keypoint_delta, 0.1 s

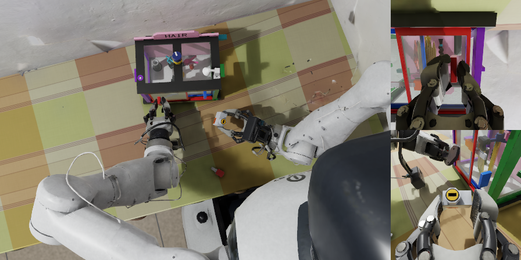R 74 1087 122, -94 10 32, 32 0 95, 45. L -117 1104 177, -5 48 87, -100 0 -6, 10. Camera 1185, -1 100 8, 100 1 0

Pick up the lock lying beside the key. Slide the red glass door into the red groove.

R500500500514500543485500457 L499503500511496502492496501
